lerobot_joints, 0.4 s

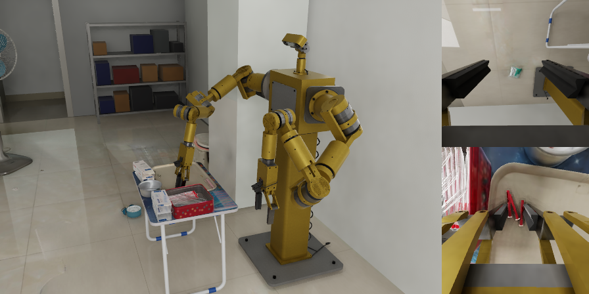R joints -28 90 49 -50 28 91 35, 536 -86 14, 23 6 -97, 17 -98 -2, 32. L joints 34 49 -63 -115 -77 134 -68, 355 476 123, 2 -2 -100, -2 -100 2, 91. Camera 941 1613 866, -32 -88 -34, -94 34 0
{"right_j1.pos": -28.1, "right_j2.pos": 89.9, "right_j3.pos": 48.6, "right_j4.pos": -49.7, "right_j5.pos": 28.2, "right_j6.pos": 90.8, "right_j7.pos": 35.1, "right_grip.pos": 35, "left_j1.pos": 34.0, "left_j2.pos": 49.3, "left_j3.pos": -63.4, "left_j4.pos": -114.9, "left_j5.pos": -77.1, "left_j6.pos": 134.0, "left_j7.pos": -68.2, "left_grip.pos": 100}

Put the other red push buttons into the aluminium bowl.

{"right_j1.pos": -28.4, "right_j2.pos": 89.4, "right_j3.pos": 48.5, "right_j4.pos": -50.6, "right_j5.pos": 28.7, "right_j6.pos": 90.9, "right_j7.pos": 35.2, "right_grip.pos": 20, "left_j1.pos": 34.0, "left_j2.pos": 49.3, "left_j3.pos": -63.4, "left_j4.pos": -114.9, "left_j5.pos": -77.1, "left_j6.pos": 134.0, "left_j7.pos": -68.2, "left_grip.pos": 100}
